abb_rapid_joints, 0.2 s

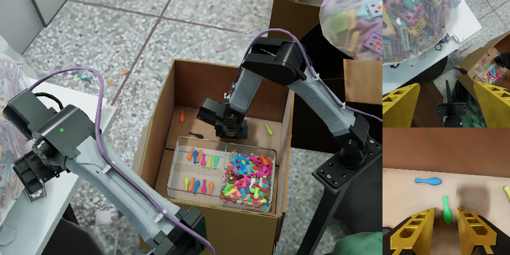R joints 27 140 61 -2 29 70, 360 -218 -156, 35 -38 -86, -72 -70 2, 35. L joints 12 78 98 -83 7 10, 277 349 303, 46 -2 -89, 0 -100 2, 93. Camera -279 463 1094, 47 -38 -80, -63 -78 0
T_ROB_R: MoveAbsJ [26.9,139.7,61.0,-2.2,29.4,70.3], vmax, fine, tool0;
T_ROB_R: g_MoveTo 35.0;
T_ROB_L: MoveAbsJ [12.2,77.6,97.8,-83.3,6.8,10.4], vmax, fine, tool0;
T_ROB_L: g_MoveTo 93.0;

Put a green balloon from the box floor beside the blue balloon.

T_ROB_R: MoveAbsJ [26.5,140.7,61.0,-1.3,28.4,70.5], vmax, fine, tool0;
T_ROB_R: g_MoveTo 0.0;
